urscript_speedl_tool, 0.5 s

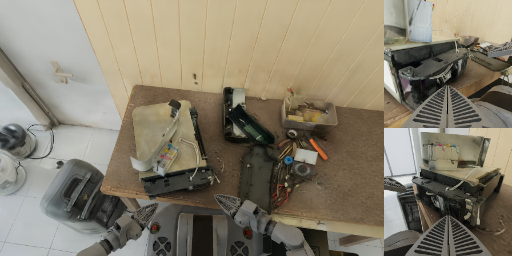R 118 1162 324, -75 38 55, 59 0 80, 0. L -144 1181 292, 65 36 67, 74 -8 -67, 0. Camera 1277, 1 87 50, 100 -1 0

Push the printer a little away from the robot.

speedl(in_tool([-0.035, -0.039, 0.109, 0.44, 0.01, -0.16]), a=5) # right
rq_move(255) # right
speedl(in_tool([-0.071, -0.018, 0.069, -0.22, -0.04, 0.18]), a=5) # left
rq_move(255) # left
